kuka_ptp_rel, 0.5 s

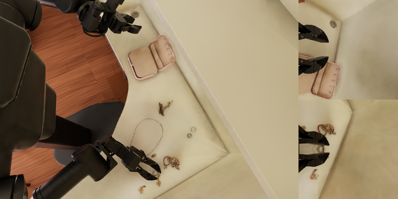R joints 21 -20 30 -119 -32 5 -76, 342 -252 38, 66 -56 -51, -64 -76 1, 22. L joints 44 46 25 -149 92 27 73, 322 393 164, 60 37 -70, 53 -85 0, 44. Camera 323 -175 876, 3 28 -96, 99 -11 0

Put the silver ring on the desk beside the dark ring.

R: PTP_REL {A1 0.75, A2 0.98, A3 -0.84, A4 -0.46, A5 0.80, A6 0.82, A7 0.87}
R: GRIP(0.0)
